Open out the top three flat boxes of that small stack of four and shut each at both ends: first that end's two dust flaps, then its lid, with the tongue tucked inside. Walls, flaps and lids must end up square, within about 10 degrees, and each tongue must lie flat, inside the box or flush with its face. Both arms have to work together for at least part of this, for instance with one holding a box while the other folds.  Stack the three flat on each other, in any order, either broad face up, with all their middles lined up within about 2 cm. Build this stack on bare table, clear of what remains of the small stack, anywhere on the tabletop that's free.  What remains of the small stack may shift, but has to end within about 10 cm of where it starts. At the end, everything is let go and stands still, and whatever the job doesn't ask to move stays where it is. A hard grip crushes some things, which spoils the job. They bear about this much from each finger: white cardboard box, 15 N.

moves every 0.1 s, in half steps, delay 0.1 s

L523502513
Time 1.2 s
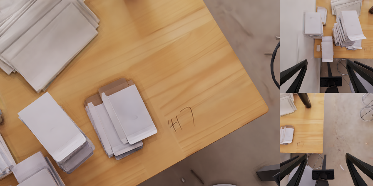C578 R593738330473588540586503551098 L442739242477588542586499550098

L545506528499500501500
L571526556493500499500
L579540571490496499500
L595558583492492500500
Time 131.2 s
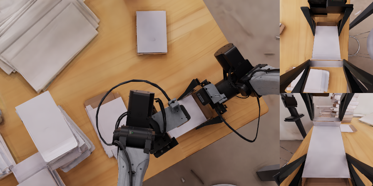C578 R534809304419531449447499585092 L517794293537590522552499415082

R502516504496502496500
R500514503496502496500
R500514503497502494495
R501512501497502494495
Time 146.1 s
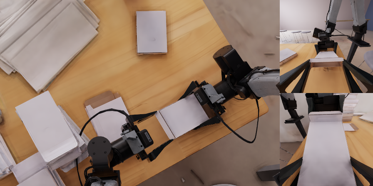C578 R533811303419530449448504585086 L517793293586510550549503413081

L497518497493498499500
R499500504 L497516497493498499500
R499500504 L497512500493498499500
R499498504 L497510500493498499500
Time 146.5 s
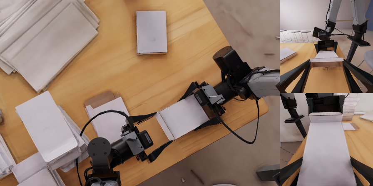C578 R533812303420531449448504585086 L517794293586510550550503413081

R499498504 L497508500
R497498506 L497506500
R499498504 L497506500
R499496504 L497504500
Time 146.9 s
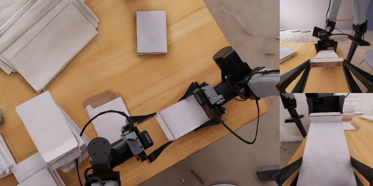C578 R533812303420531449448504585086 L517794292586511549549503413081

R499498504 L497504500
R499498504 L497504500
R499496504
R499496504
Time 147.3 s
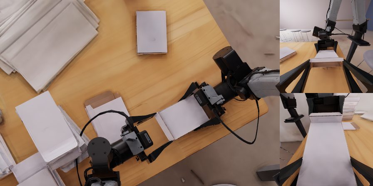C578 R533812303420531449448504585086 L517794292586511549550502413081

R499496504 L499502501499498499517
R499496504 L500500500499498499517
R499496504 L503496500504502501509
R497496503 L510490498510506504500
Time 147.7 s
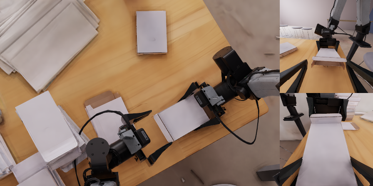C578 R533812303420532450447501585086 L515796293584512552553495415098

R499496501 L510490498513506504500
R499494501494502500500 L510488498513506504500
R499494501 L495488490511506505500
R499494501 L481488479509506505500
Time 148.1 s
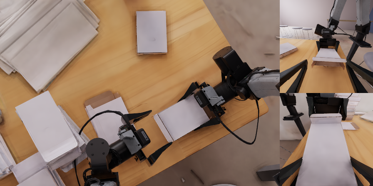C578 R533812303420532450447501585086 L515796293584512552553497415098

R499496499 L477494475506506505500
R499496499 L475492477506506508500
R500496497 L480484495510502512500
R500496497 L482476513516500518500
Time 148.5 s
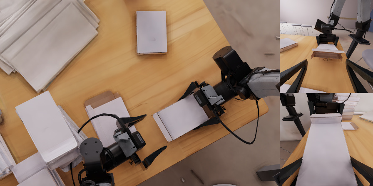C578 R533812303419532450448502585086 L511800290584518551553494415098

R500496497 L500478508516504518500
R500496497 L516480507515508516500
R500496497 L516484507513506509500
L510486512511504505500
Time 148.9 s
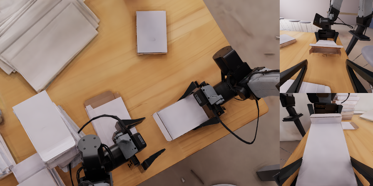C578 R533812303419532450448502586086 L512802289584524549552495415098

L506482514511502502500
L506482514510502501500
L506484511507502501500
L506486511506502500500
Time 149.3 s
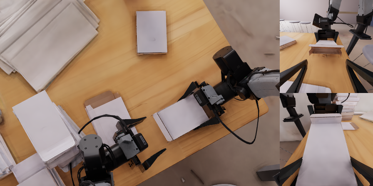C578 R533812303419531450448503585086 L512802289583523550552498415098

L506486511506502500500
L507486510506502500500
L506488508
L503492506
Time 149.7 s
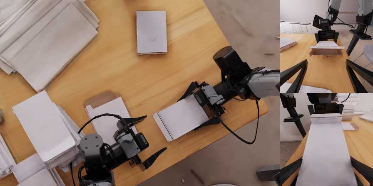C578 R533812303419531450448503585086 L512801290584523550551499414098

L500494503
hold
hold
hold
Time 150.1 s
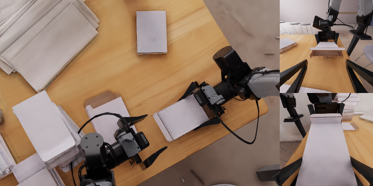C578 R533812303419531450448503585086 L512801291584522550551500414098

L510504504501502501500
L520510511
L522512512
L517518508
L504518501496498502495
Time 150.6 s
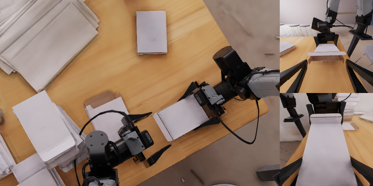C578 R533812303419531450448503585086 L516800292585521549550502413098

L499514499496498502495
L496512499496500502495
L496512499497500500495
L497510500499500501495
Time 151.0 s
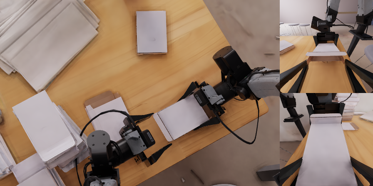C578 R533812303419531450448503585086 L516801292584522549550501413090

L497510500499500501495
L496510499499500501495
L496510499499500501495
L499510499499500501495
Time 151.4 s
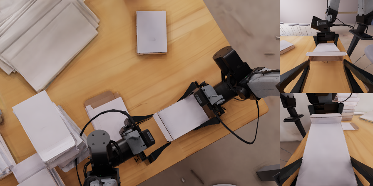C578 R533812303419531450448503585086 L516801292584522549550502413083

L500508497497500500495
L500504497499500499495
L499502499499500499495
L500502497499500499495
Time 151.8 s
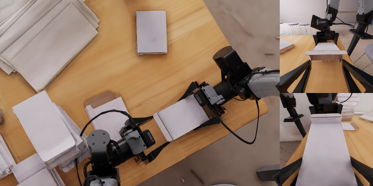C578 R533812303419531450448503585086 L516802292584523549550501413076

L501500499500500500495
L501498499500500500495
hold
hold
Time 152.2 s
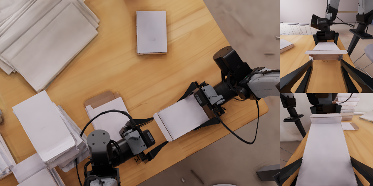C578 R533812303419531450448503585086 L516802292584523549550501413070

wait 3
L503500503500500500495
L506502505500498500495
L507504507500498500495
L509506508
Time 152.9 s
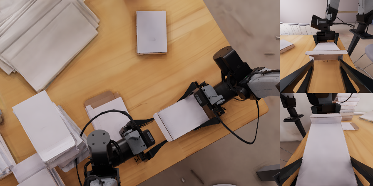C578 R533812303419531450448503585086 L516801293584522549550502413064

L511510505
L511510505
L510508507
L509506505
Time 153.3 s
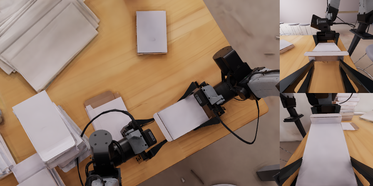C578 R533812303419531450448503585086 L517802293584522549550502414062

L506504505
L507504504
L507504504
L507504504
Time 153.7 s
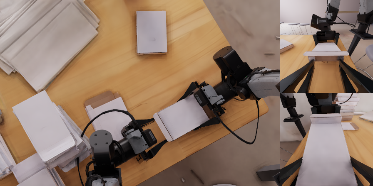C578 R533812303419531450448503585086 L517802293584522549550501414062

L507504504
L507502504
L506502503
L507500501
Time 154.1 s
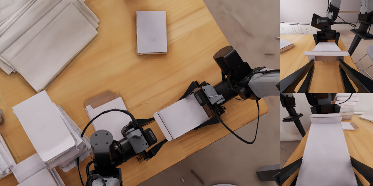C578 R533812304419532451448502586086 L517803293583523550551501414062

L506500500
L506500500
R498498496 L506498500
R498498496 L506498500
L506498500
L504498498
R500498497 L504500498
R498498496 L504498498
R498498496 L504498498
L491490489501504499500
L481480479504504498500
L471476478
L462474479506502500500
L465476481
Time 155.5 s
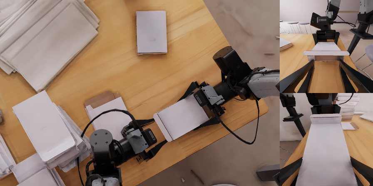C578 R533812303419531450448502585086 L517803292584524549550499413062

R502502504 L470478483506500500500
R502504507 L475478482
R502504507 L478476485
R502504507 L477474487
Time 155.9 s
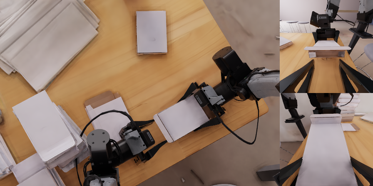C578 R533811302420530449447503585086 L516804292584524548550499413062

R502504507 L477476487
R502504507 L477476487
R500504506 L483480489
R502504504 L493490490
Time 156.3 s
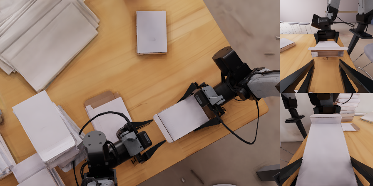C578 R533811302420530449447503585086 L513801291584523549550501414062

R500504503 L498498493
hold
hold
hold
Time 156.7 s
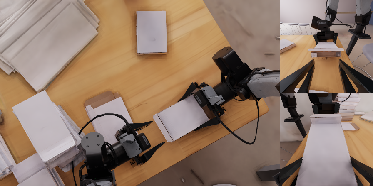C578 R533812303420531449447503585086 L513801290585522549550501413062

hold
hold
L485480508495494514495
L471462514492490529495
L487424529508494535495
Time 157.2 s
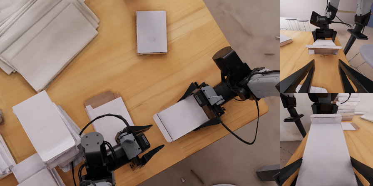C578 R533812303420531449447503585086 L512802286584531545550488414058

L509402544522502535495
L521426542517502532495
L528454537508502529495
L531494540495498528495
